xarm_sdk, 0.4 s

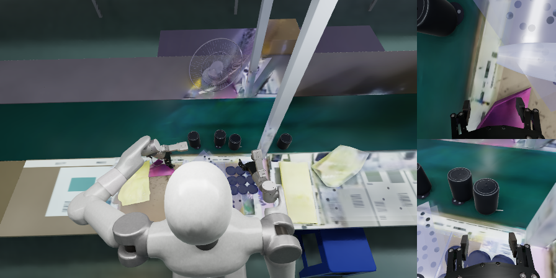R 418 -210 131, 84 24 -49, 28 -96 1, 61. L 456 198 74, 22 -24 -95, -95 -26 -16, 70. Camera -93 -13 1235, 50 0 -86, -1 -100 -1
right.set_servo_cartesian([418.4, -210.2, 131.3, 178.9, -60.7, 17.1])
right.set_gripper_position(732)
left.set_servo_cartesian([456.0, 197.7, 74.2, -170.5, -16.5, -77.4])
left.set_gripper_position(841)

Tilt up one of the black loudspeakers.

right.set_servo_cartesian([456.4, -132.9, 111.9, 179.2, -53.2, 18.4])
right.set_gripper_position(725)
left.set_servo_cartesian([489.0, 162.9, 86.1, -168.6, -29.2, -58.9])
left.set_gripper_position(850)
